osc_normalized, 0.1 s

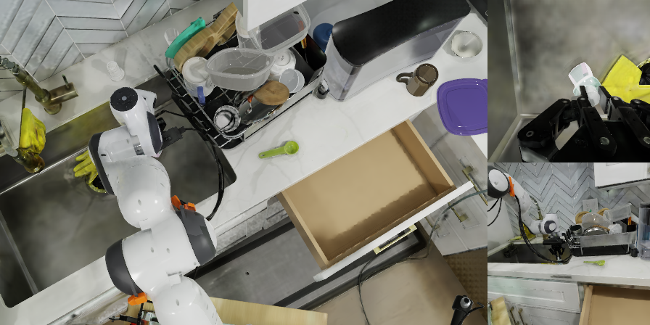R 574 312 147, 1 -2 -100, -64 77 -2, 23. Camera 151 -42 1692, 25 4 -97, 15 -99 0

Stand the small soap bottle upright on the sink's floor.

[-0.002, -0.001, -0.020, 0.000, 0.000, 0.000, 1.00]
